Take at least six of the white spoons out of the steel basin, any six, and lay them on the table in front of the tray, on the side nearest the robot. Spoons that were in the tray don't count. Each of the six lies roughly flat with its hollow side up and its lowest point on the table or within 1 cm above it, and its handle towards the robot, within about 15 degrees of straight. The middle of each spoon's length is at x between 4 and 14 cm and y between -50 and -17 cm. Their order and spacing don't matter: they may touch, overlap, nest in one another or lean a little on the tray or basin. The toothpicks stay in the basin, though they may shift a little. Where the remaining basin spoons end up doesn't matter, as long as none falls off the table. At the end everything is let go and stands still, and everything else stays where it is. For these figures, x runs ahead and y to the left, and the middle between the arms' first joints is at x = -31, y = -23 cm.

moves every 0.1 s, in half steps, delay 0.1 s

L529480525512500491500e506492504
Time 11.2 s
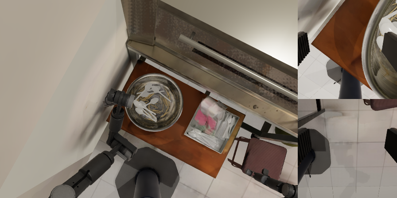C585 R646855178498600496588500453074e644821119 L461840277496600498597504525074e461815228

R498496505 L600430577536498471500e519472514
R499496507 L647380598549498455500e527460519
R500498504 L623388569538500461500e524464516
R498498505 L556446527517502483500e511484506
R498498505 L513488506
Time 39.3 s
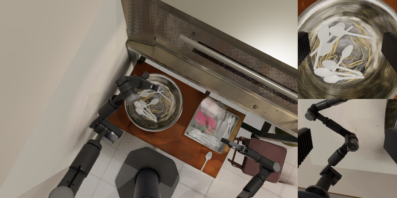C585 R600827228413479544481598509073e614825141 L506823301534594511586474456073e441802249

L492520490493482503500e503512492
L490530485489476504500e506516487
L487538479487470505500e507522484
L484544476486462508500e507526480
L480550471484458509500e508530477
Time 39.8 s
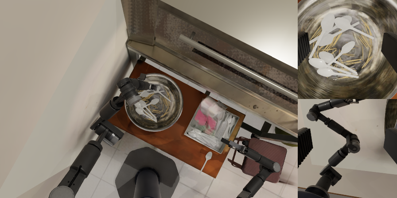C585 R600827228413479544481598509073e614825141 L502830299527596510595475480073e442806247

L478552466484456509500e509532473
L477552464485454510500e509532473
L476552462487452510500e510532470
L476550462487450510500e509532468
L475548460487452512500e508530471
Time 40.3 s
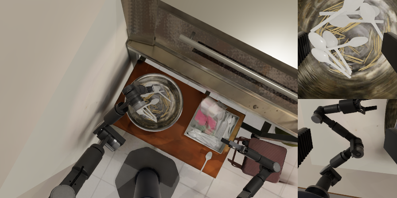C585 R600827228413479544481598509073e614825141 L494843290515599506594484529073e444814240

L477544460489454511500e508528471
L478540461491456510500e508526471
L480534465493460509500e507524474
L483528468494466507500e504520477
L487522473496474506500e503516481
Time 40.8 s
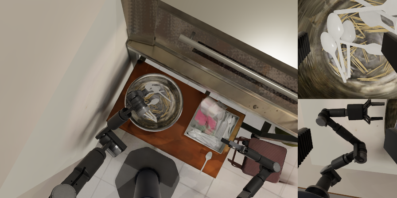C585 R600827228413479544481598509073e614825141 L488853281503600502574496567073e446820233

L490518480496480506500e503512486
L496510489497490503500e503506492
L500504496e500504496
hold
hold
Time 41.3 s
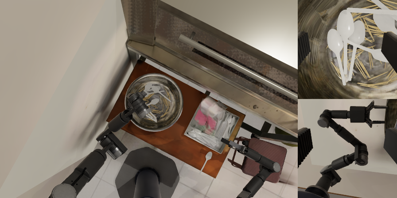C585 R600827228413479544481598509073e614825141 L486856278500600500565500576073e447822231

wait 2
L504506494500500500460
L511512489500500500460
L514516486500500500460
L516518485500500500468
L517518484500500500487
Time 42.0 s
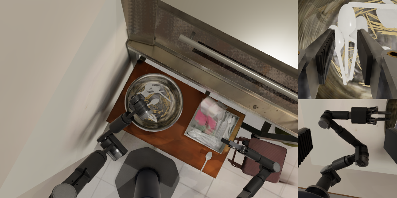C585 R600827228413479544481598509073e614825141 L488859275499600500565501576019e447824229

L514516486e488506498
L514516486e486506501
L510516487
L514518486
L512516487
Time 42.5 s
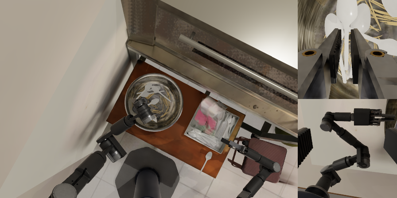C585 R600827228413479544481598509073e614825141 L492863272500600500565500576010e446826227

L512516487
L516518485e489506500
L516518485500502500500e486504503
L509516490
L504508494
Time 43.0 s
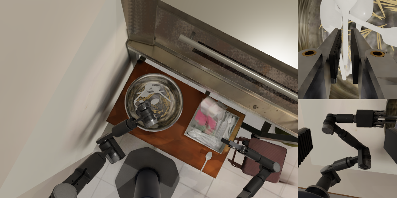C585 R600827228413479544481598509073e614825141 L496867268500600500565500576010e446827226

L504510494
L506514493
L506514493e487502505
L506514493e486500508
L501512497
